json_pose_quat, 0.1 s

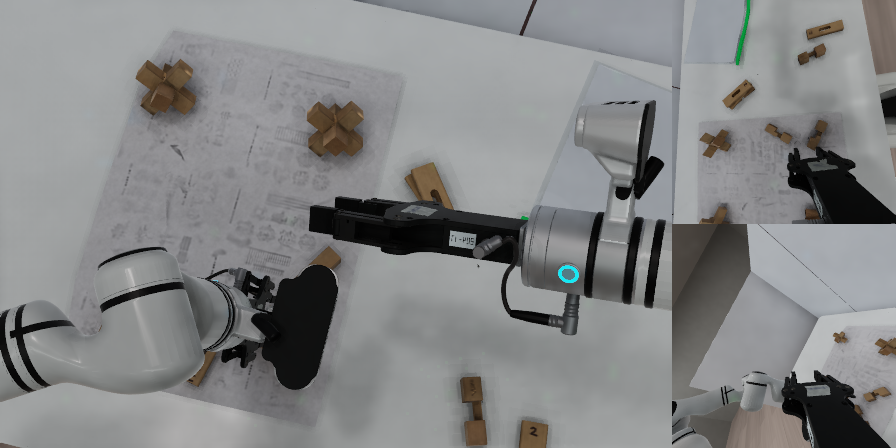R 347 30 330, 0 95 -31, 51 -27 -82, 39. L 301 104 57, 21 -9 -97, -98 0 -21, 40. Camera 157 -17 949, 28 7 -96, 26 -97 0
{"right": {"position": [0.347, 0.030, 0.330], "rotation": [0.567, -0.781, -0.214, -0.153], "gripper": 0.039}, "left": {"position": [0.301, 0.104, 0.057], "rotation": [0.044, -0.698, 0.707, -0.105], "gripper": 0.040}}

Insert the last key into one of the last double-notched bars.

{"right": {"position": [0.336, 0.013, 0.308], "rotation": [0.523, -0.810, -0.215, -0.156], "gripper": 0.040}, "left": {"position": [0.303, 0.108, 0.058], "rotation": [0.030, -0.729, 0.671, -0.132]}}
